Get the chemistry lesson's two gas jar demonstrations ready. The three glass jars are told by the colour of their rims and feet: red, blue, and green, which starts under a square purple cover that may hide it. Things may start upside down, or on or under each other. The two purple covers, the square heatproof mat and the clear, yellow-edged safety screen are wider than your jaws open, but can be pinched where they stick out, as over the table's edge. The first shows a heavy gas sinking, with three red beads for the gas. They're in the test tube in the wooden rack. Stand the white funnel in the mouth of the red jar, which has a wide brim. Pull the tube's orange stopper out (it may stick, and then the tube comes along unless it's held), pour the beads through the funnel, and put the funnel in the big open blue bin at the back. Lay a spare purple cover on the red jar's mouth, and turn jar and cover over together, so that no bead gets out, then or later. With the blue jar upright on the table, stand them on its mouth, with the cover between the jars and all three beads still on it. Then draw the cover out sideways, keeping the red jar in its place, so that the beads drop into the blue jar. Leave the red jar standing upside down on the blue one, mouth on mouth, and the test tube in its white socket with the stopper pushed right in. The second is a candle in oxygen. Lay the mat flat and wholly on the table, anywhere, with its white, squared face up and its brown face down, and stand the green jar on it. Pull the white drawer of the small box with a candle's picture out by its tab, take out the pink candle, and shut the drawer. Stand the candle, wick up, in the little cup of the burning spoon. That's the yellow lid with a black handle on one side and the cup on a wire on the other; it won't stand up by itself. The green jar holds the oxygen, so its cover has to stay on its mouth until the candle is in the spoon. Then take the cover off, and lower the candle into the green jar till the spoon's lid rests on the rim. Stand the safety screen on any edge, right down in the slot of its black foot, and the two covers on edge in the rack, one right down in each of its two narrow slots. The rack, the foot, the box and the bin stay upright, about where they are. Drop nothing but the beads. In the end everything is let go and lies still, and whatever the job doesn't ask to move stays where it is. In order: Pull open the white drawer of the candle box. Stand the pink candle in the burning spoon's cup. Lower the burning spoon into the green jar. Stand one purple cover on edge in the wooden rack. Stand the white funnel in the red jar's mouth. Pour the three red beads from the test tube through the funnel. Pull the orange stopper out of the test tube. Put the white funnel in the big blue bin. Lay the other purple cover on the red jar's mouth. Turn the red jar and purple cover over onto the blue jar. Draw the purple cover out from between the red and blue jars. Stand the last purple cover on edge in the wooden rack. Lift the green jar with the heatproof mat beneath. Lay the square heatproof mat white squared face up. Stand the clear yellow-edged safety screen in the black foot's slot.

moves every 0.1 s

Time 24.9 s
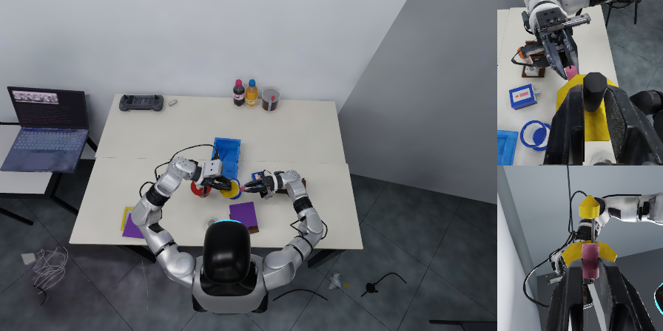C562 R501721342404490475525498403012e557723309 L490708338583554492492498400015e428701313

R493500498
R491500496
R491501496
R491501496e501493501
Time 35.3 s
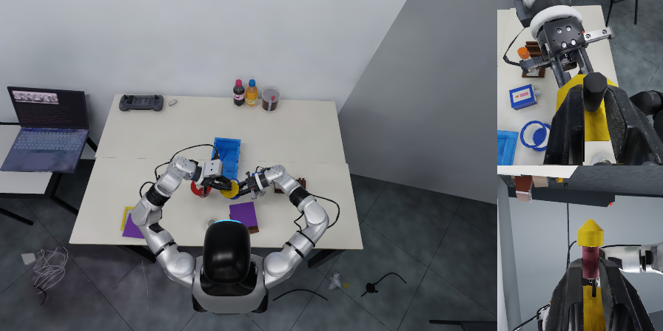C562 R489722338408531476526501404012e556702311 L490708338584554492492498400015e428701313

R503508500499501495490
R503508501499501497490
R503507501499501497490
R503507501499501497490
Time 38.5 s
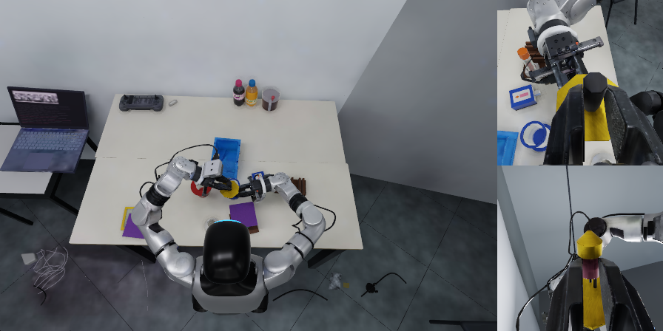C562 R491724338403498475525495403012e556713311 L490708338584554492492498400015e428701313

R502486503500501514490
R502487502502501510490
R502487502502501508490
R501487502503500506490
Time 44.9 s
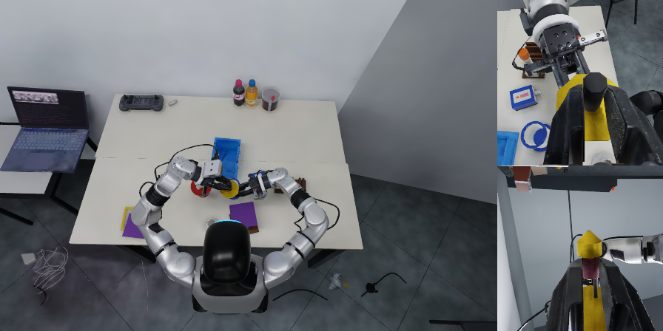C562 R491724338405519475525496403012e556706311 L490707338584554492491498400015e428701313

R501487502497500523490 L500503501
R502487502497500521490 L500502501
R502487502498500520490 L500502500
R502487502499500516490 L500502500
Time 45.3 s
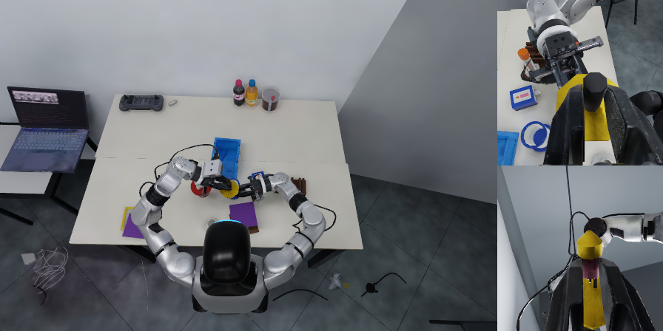C562 R491724338403498475525495403012e556713311 L490707338584554492491498400015e428701313

R502487502500500514490 L500502500
R502487502501501510490 L500502501
R502488501502501507490 L500502500
R501488501502501505490 L500502500
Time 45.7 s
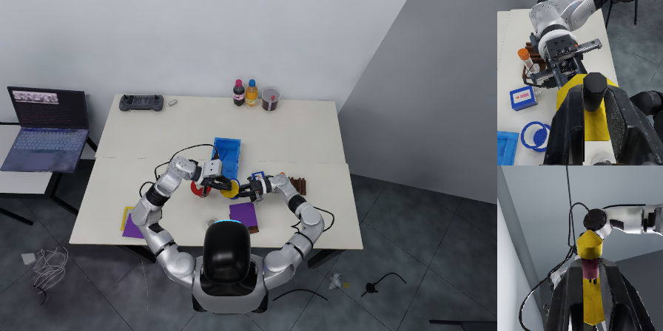C562 R491724338404492475526495403012e556715312 L490707338584554492491498400015e428701313

R502488502502501505490
R501488502502501505490
R501490501502501504490
R500495501
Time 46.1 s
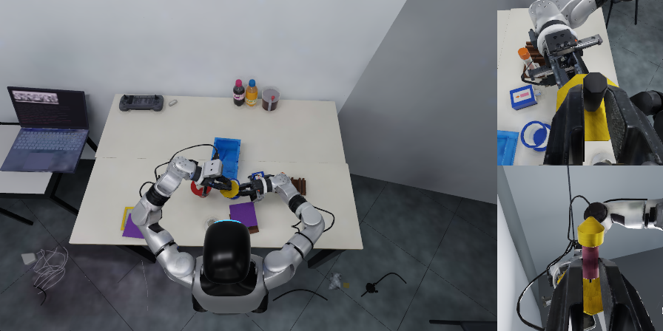C562 R492722339404489475525497403012e556715311 L490708338584554492492498400015e428701313

R500497500
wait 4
R499500500
R498501499501499499490
R498504499
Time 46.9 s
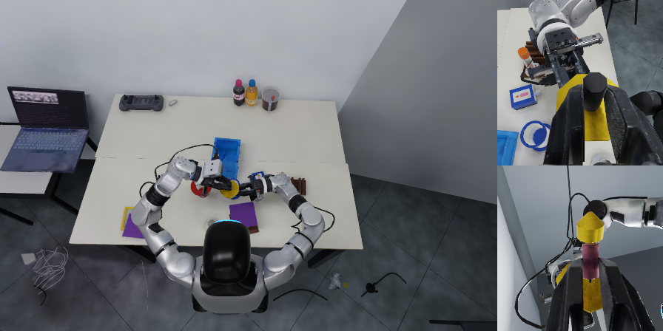C562 R492721339404488475525498403012e556715311 L490708338584554492492498400015e428701313

R498507500
R499508500
R500510500
R502509500501500497490
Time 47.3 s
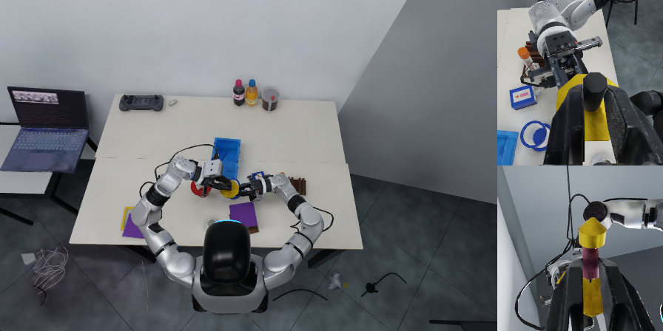C562 R491722339404488475525499403012e555716312 L490708338584554492492498400015e428701313

R503508500501499495490
R504507500501499494490
R504506501501500493490
R502506500502500491490
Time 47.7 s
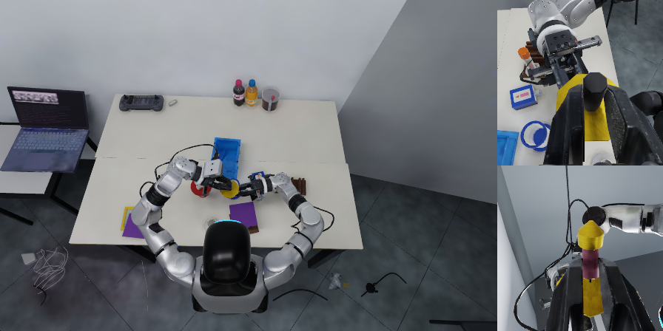C562 R492723339404492474526500403012e556715312 L490708338584554492492498400015e428701313

R501506500502500488490
R500507499503500485490
R499508499503500484490
R498508499503501483490
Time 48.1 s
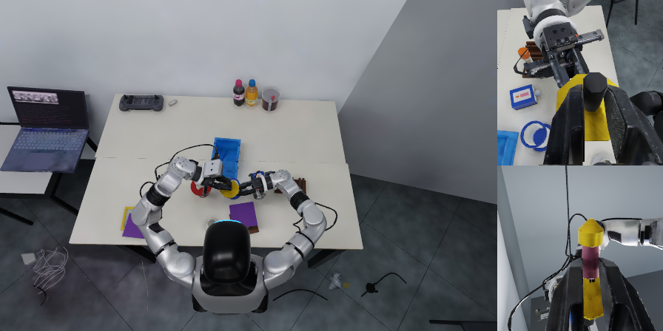C562 R492723339404507474526501403012e556710311 L490708338584554492492498400015e428701313

R498508499503501482490
R498507499503501481490
R497506499503500482490
R498507499502500484490
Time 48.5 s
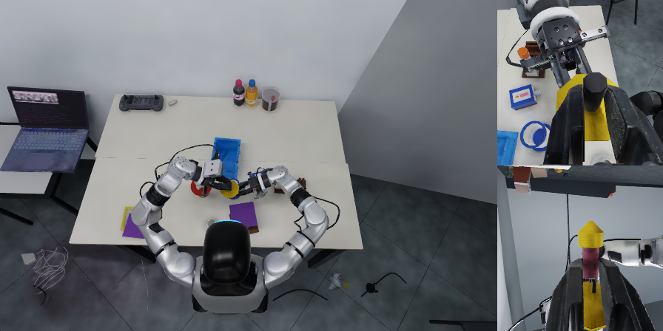C562 R490723338407527475527501404012e556704311 L490708338584554492492498400015e428701313

R500507500501501487490
R501507501501501492490
R502506501500501495490
R501506501500501497490
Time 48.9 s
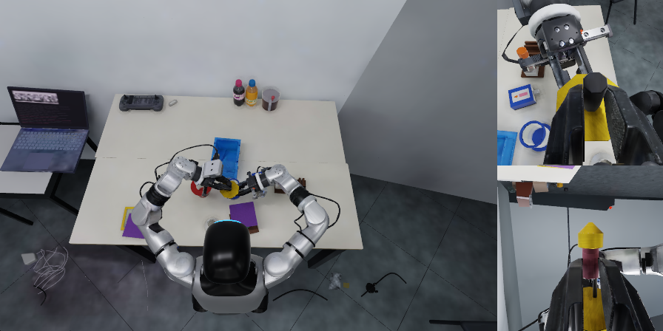C562 R490723338409533475526500403012e556702311 L490708338583554492492497400015e428701313

R501505500
R501504501
R501503501
hold
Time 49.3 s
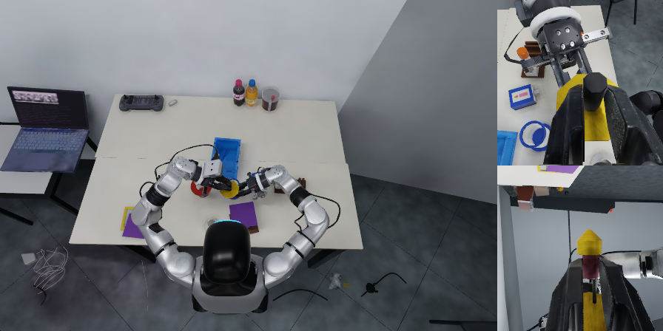C562 R490724338410535476526499403012e556701311 L490708338584554492492498400015e428701313

hold
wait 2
R500500500500500500514
R500500500500500500510
R500500500500500500507
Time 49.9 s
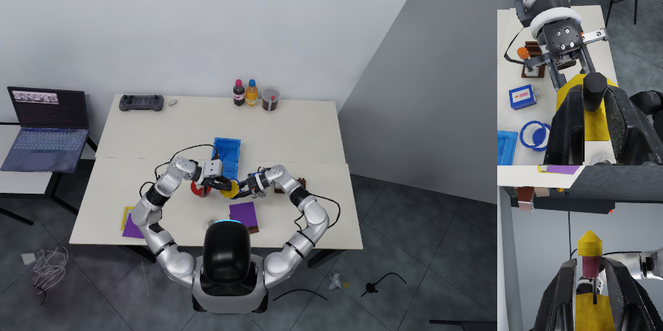C562 R490724338410535476526499403022e556701311 L490708338584554492492498400015e428701313

hold
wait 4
R505500501
R510500503
R519500505
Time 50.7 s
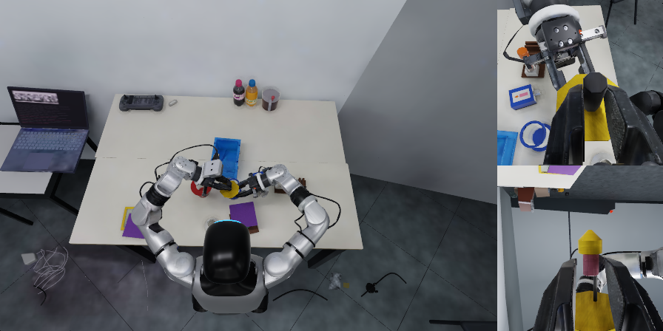C562 R492724339410535476526499403022e556702311 L490708338584554492492498400015e428701313

R526500507
R534505507497503500506
R538510505495505500506
R533511503494505500500
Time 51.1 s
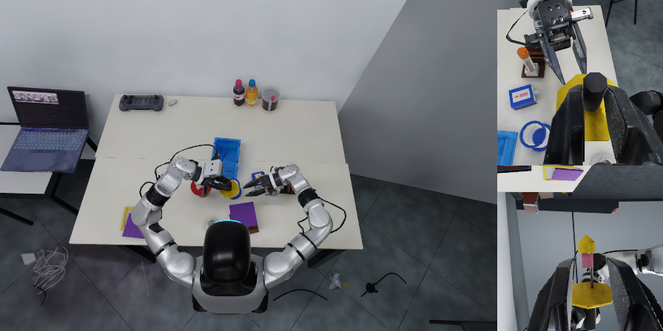C562 R503726341409535478522496403027e559703308 L490708338584554492492498400015e428701313

R530515499491507501500
R530519496488510502500
R525516495490510502500
R519514494488510503500
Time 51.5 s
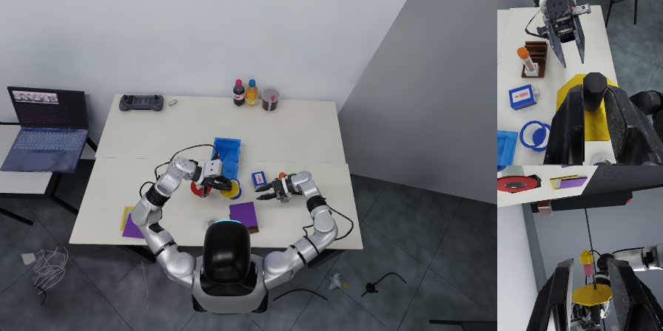C562 R513732340407533484511484402027e563705304 L490708338584554492492498400015e428701313

R517514493486511504500e508500488
R517515493483514504500e509500486
R514515492482515504500
R511513492482515505500
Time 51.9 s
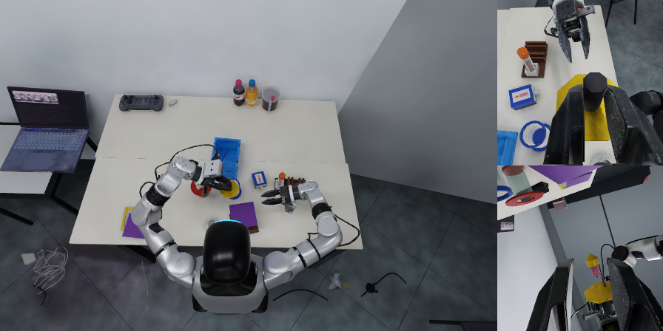C562 R518737338404527493497468405027e566705299 L490708338584554492492498400015e428701313

R510513491481514505500
R509512492481514506500
R509512492481515505500
R509513492480515506500
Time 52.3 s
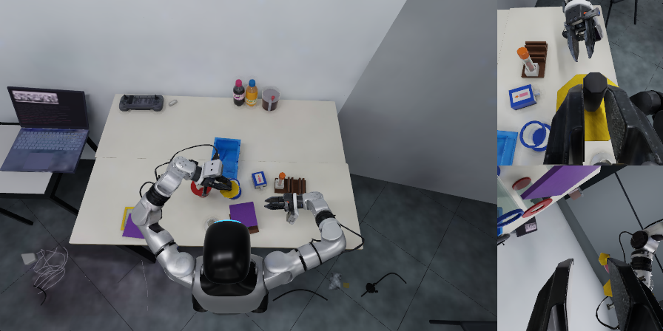C562 R521740335403522505484449416027e568706295 L490708338584554492492498400015e428701313

R509513491480515506500
R509513491481514507500
R509513490481514507500
R507513490481514508500
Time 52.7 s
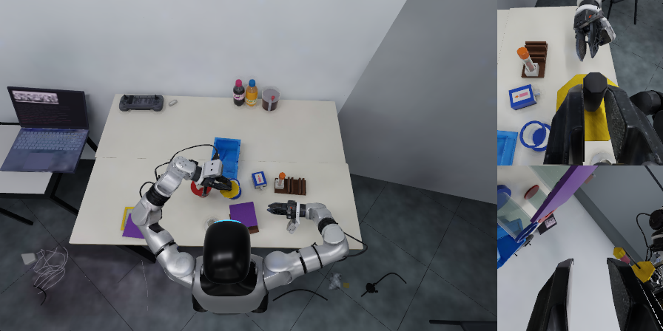C562 R524744333403518516476431431027e570706292 L490708338584554492492498400015e428701313

R507513490481514508500
R507513489481514509500
R507513489481514510500
R506513488481514511500
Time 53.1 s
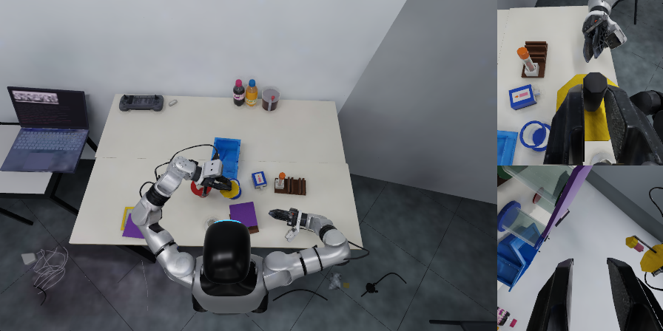C562 R526748330405512528475417450027e571707289 L490708338584554492492498400015e428701313

R506513488481514511500
R506513488481514510500
R506513488481514510500
R505514487481514511500
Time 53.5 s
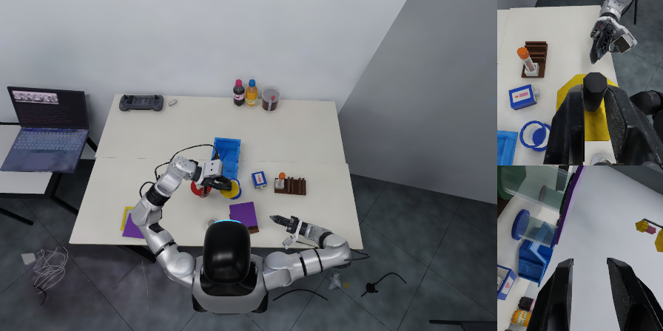C562 R527751327408507540480407470027e571708287 L490708338584554492492498400015e428701313

R504515485481514511500
R499516479482513512500
R494516475483513513500
R494512480487509509500
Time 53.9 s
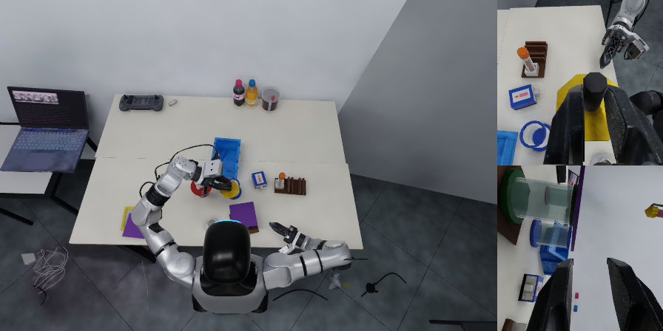C562 R526756322414503551490401490027e572711286 L490708338584554492492498400015e428701313

R492509484490507508500
R491509485491506507500
R490511483490507507500
R494508487492505504500
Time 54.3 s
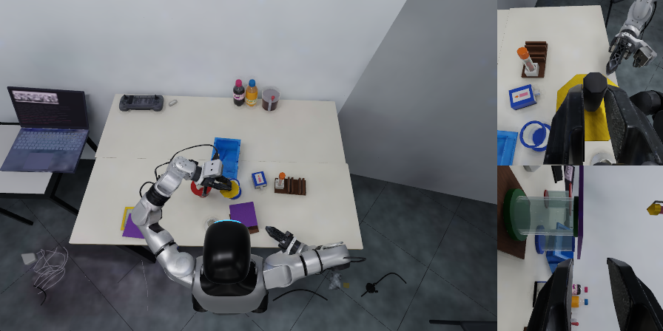C562 R523758319417500556497400497027e572714286 L490708338584554492492498400015e428701313

R494506492494503502500
R494505496495502501500
R493505497495501501500
R493504498496501501500
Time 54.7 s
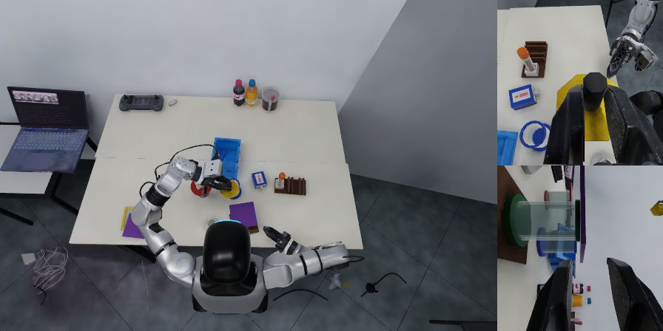C562 R520758319418501557498400498027e571715287 L490708338584554492492498400015e428701313

R493503499496501501500e501504496
R493503499496501501500e501504496
R494502498497501501500
R496501496
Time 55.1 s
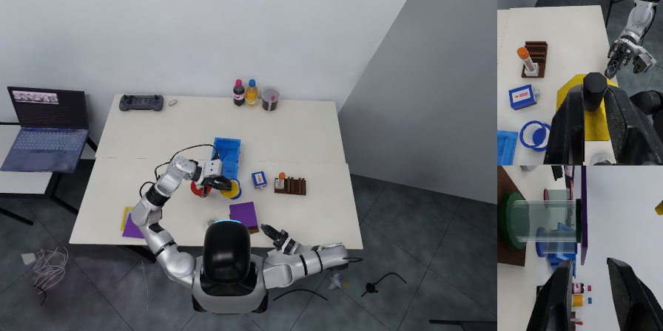C562 R519758321419501558498400498027e571716286 L490708338584554492492498400015e428701313

R498503494497500501500
R500503493496500500500
R500504493496500500500
R500504493496500500500
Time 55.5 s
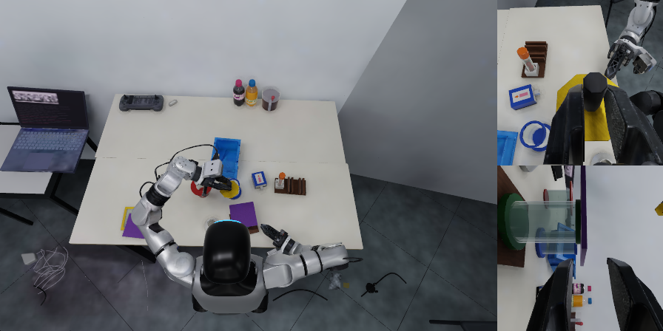C562 R518758321419501558498400499027e571716286 L490708338584554492492498400015e428701313

R500503493497500501500
R500502495
R500501497
hold
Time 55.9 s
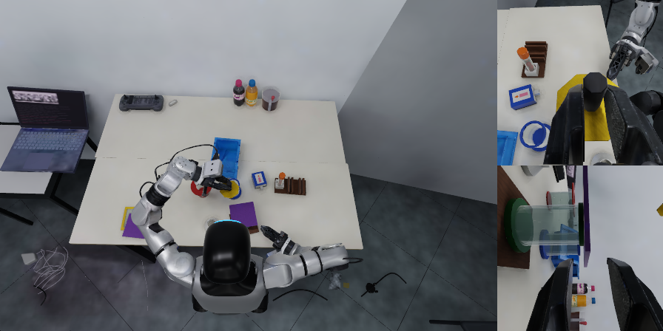C562 R518759320419502558499400501027e571716286 L490708338584554492492498400015e428701313

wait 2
R494500504
R490501507
R488501510
R491500510
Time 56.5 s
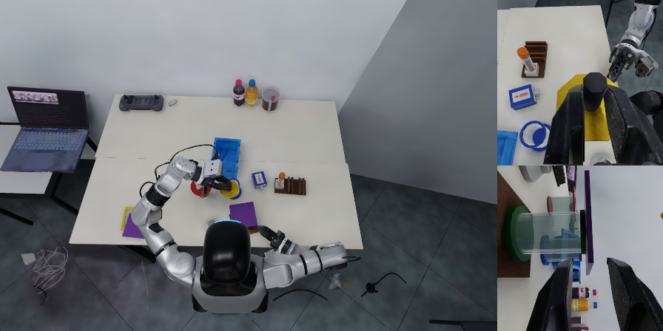C562 R515760321418502557499400502027e571717287 L490708338584554492492498400015e428701313

R493499510
R493499509
R493498509
R493498509
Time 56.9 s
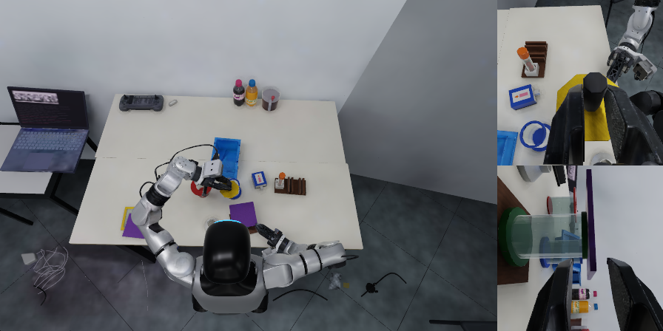C562 R513760322418502557499400502027e571719288 L490708338584554492492498400015e428701313

R493498509
R494498508
R496498507500501500472
R498498505501501500472
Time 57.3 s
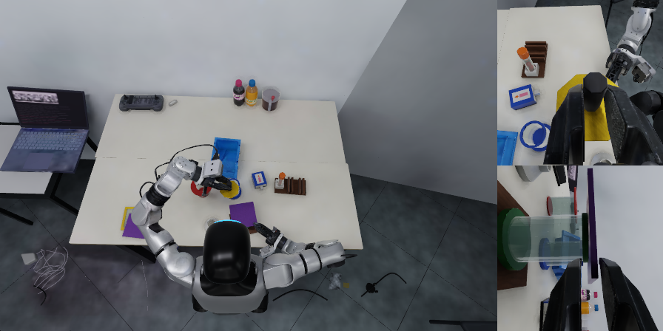C562 R511760324418502557499400502010e570719289 L490708338584554492492498400015e428701313

R499498504501501500485
R500499504500501500495
R500499503500501500495
R500500503500501500495
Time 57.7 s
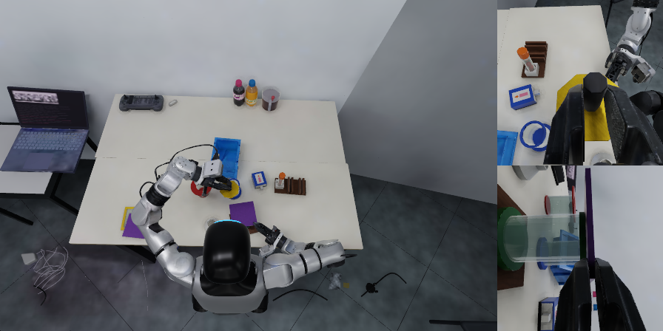C562 R511759324418502558499400502005e570719289 L490708338584554492492498400015e428701313

R500500502
hold
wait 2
R506493496 L506512496500502499490
R512486492 L512525493500505498490
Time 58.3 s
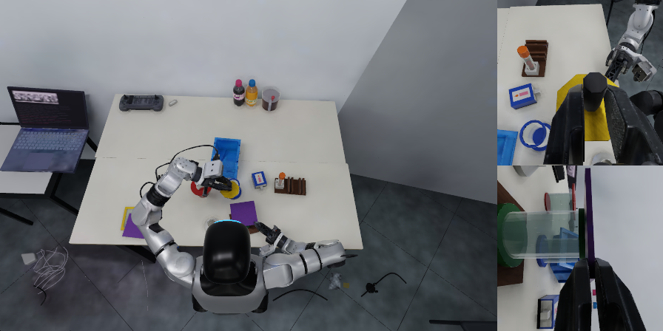C562 R513759325419503559497400502005e571718288 L491711338583554491492497400015e428703313

R523484486 L517532489500506498490
R528486482 L519531487501505498490
R526491483500499502495 L516524489502503498490
R528495497500502501495 L515523489501503499490
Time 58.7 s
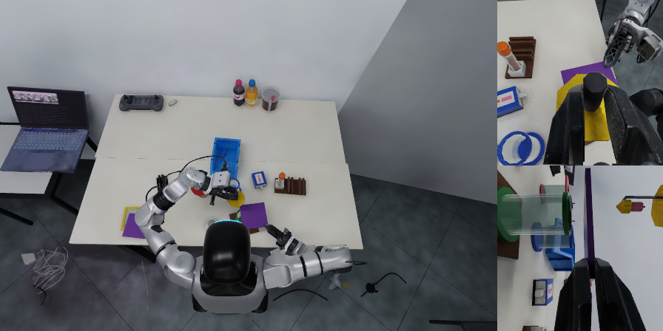C562 R522754321420502560498400501005e572711284 L496722335583554488487497401015e428710313

R531496510500504501495 L516524489501502499490
R532497517499505500495 L515525489
R536495518500507500495 L512524491
R539494516500508501495 L509521494501502499490
